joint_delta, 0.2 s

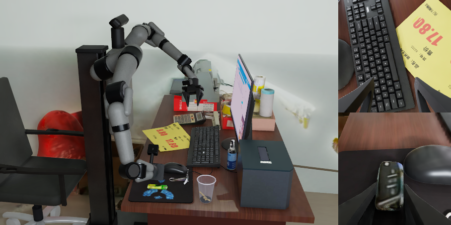R joints -28 72 -86 -62 34 -70 -44, 189 -304 21, 8 88 -47, 100 -9 0, 32. L joints -50 86 -67 -128 13 -2 -46, 329 138 177, 2 -57 -82, -95 24 -19, 50. Camera 381 -1758 823, -9 94 -34, 100 9 0

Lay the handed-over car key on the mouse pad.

R499500498499503499495468 L500500500500500500500501
